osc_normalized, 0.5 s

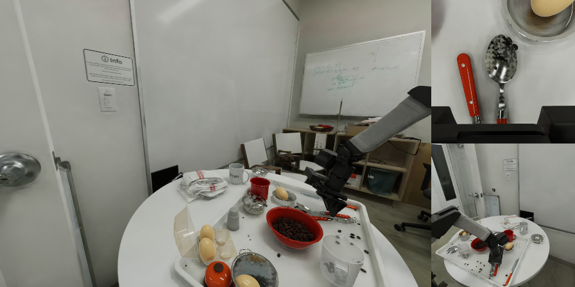R 408 -182 24, 27 15 -95, 40 -92 -3, 34. Camera 408 533 426, 62 -75 -24, -77 -64 1

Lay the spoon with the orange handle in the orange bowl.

[-0.001, -0.001, -0.019, 0.000, 0.000, 0.000, 0.06]
